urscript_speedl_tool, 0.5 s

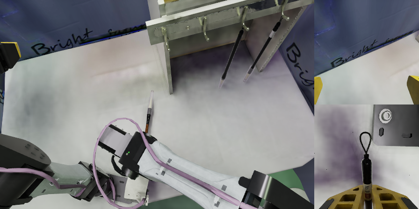R -116 663 49, -18 98 -7, -98 -17 13, 8. L -441 421 326, 22 56 80, 97 -3 -25, 94. Camera 713, -10 94 34, 99 10 0

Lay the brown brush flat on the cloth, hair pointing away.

speedl(in_tool([-0.003, -0.004, 0.038, 0.15, -0.12, 0.00]), a=5) # right
rq_move(255) # right
speedl(in_tool([0.000, 0.000, 0.000, 0.00, 0.00, 0.00]), a=5) # left
rq_move(0) # left
